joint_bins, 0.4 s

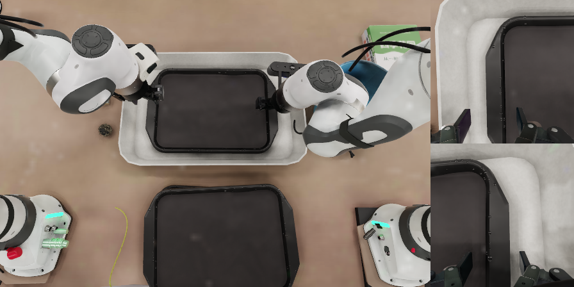R joints 53 19 -12 -145 -22 178 65, 371 -175 33, 24 10 -97, 2 -99 -10, 66. L joints -65 4 22 -150 8 160 -50, 355 222 104, 14 -3 -99, 3 -100 3, 62. Camera 1 3 860, 28 1 -96, 2 -100 0

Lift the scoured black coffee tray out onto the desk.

128 128 128 128 127 128 129 190 127 128 129 128 129 128 126 180
